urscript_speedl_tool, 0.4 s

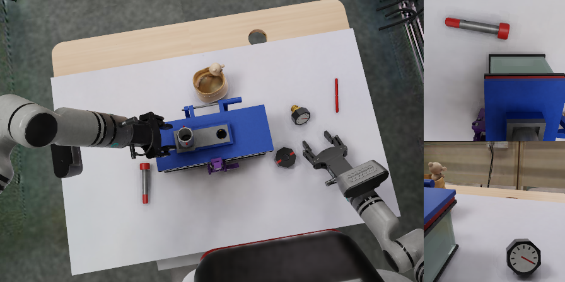R 259 962 172, -35 54 76, 91 0 42, 55. L -92 799 153, 49 87 10, -19 -1 98, 40. Camera 984, 0 98 18, 100 0 0

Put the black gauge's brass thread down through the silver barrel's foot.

speedl(in_tool([0.056, -0.011, 0.029, -0.01, 0.04, -0.01]), a=5) # right
rq_move(36) # right
speedl(in_tool([0.000, 0.000, 0.000, 0.00, 0.00, 0.00]), a=5) # left
rq_move(101) # left
